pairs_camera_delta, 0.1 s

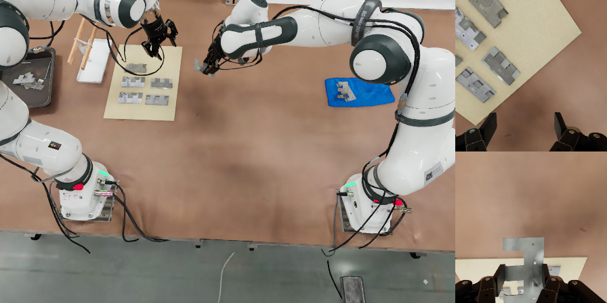R -87 -341 1134, -51 34 79, -2 92 -40, 51. L -235 -389 1096, 16 37 92, 67 -72 17, 76. Camera 1067, 2 -37 -93

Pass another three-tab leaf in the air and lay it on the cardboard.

R: position x=-2 y=-1 z=+4 rotation rx=+1.5 ry=+1.0 rz=-0.4 grip=-19 | L: position x=+27 y=+9 z=-21 rotation rx=-3.3 ry=-3.5 rz=-13.6 grip=-1
